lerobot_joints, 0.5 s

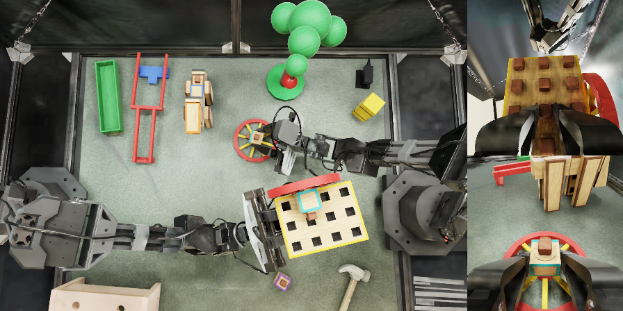R joints -29 19 50 -16 -39 5, 180 -57 31, 23 83 -51, 96 -27 0, 31. L joints -9 38 9 -19 -89 -163, -15 -121 300, 23 -72 66, 96 29 -1, 12. Camera 14 -3 861, 15 1 -99, 1 -100 0
{"right_j1.pos": -29.3, "right_j2.pos": 19.3, "right_j3.pos": 49.6, "right_j4.pos": -16.3, "right_j5.pos": -38.6, "right_j6.pos": 5.2, "right_grip.pos": 54, "left_j1.pos": -9.2, "left_j2.pos": 37.8, "left_j3.pos": 8.7, "left_j4.pos": -19.0, "left_j5.pos": -89.3, "left_j6.pos": -163.4, "left_grip.pos": 20}

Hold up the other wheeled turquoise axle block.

{"right_j1.pos": -24.5, "right_j2.pos": -1.7, "right_j3.pos": 54.1, "right_j4.pos": -9.5, "right_j5.pos": -11.9, "right_j6.pos": 13.2, "right_grip.pos": 0, "left_j1.pos": -9.2, "left_j2.pos": 37.8, "left_j3.pos": 8.7, "left_j4.pos": -19.0, "left_j5.pos": -89.3, "left_j6.pos": -163.4, "left_grip.pos": 0}
